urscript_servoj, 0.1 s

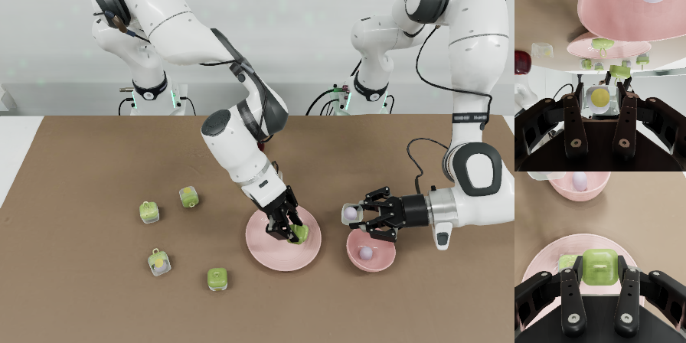R joints 20 32 15 -97 25 159 -63, 648 57 100, 28 53 -80, 94 -32 12, 45. L joints 5 31 -8 -98 -63 100 -52, 625 198 123, -12 -91 -40, 99 -13 1, 44. Camera 1042 -65 880, -59 3 -81, 3 100 2
servoj([0.3432, 0.5575, 0.2680, -1.6976, 0.4406, 2.7672, -1.0983]) # right
rq_move(123) # right
servoj([0.0802, 0.5331, -0.1341, -1.7054, -1.0973, 1.7428, -0.9142]) # left
rq_move(126) # left

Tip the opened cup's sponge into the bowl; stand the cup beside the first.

servoj([0.3028, 0.6368, 0.3233, -1.6499, 0.4842, 2.8248, -1.1723]) # right
rq_move(198) # right
servoj([0.0983, 0.6530, -0.1221, -1.5337, -1.0709, 1.6875, -0.9567]) # left
rq_move(197) # left
